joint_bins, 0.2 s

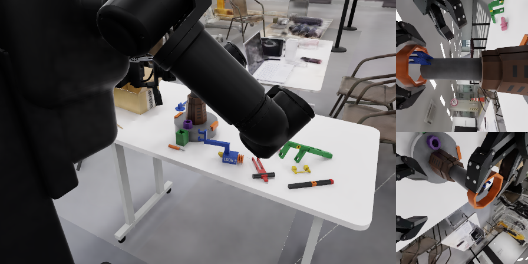R joints -28 -41 50 -125 -12 57 1, 492 -70 215, 73 39 -56, 68 -49 55, 68. L joints 99 138 49 -100 -116 44 -32, 501 39 271, 76 -65 0, 65 76 1, 71. Camera -345 -555 631, 70 48 -52, 56 -83 -1

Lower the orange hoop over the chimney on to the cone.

128 128 128 128 128 128 128 163 137 133 128 140 127 134 130 70
